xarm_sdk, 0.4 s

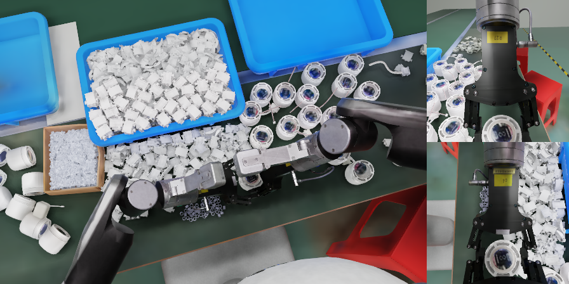R 289 -74 136, -1 57 -82, 100 1 0, 52. L 289 -66 102, 1 -90 -43, -100 -1 0, 69. Camera 181 37 952, 24 -5 -97, -22 -97 0
right.set_servo_cartesian([289.2, -73.9, 135.7, -180.0, -34.7, 90.6])
right.set_gripper_position(638)
left.set_servo_cartesian([288.9, -66.5, 102.4, 179.6, -64.8, -89.1])
left.set_gripper_position(850)

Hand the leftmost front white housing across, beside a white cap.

right.set_servo_cartesian([289.1, -73.9, 135.7, -180.0, -34.6, 90.6])
right.set_gripper_position(141)
left.set_servo_cartesian([288.8, -66.8, 101.5, 179.6, -64.7, -88.9])
left.set_gripper_position(358)
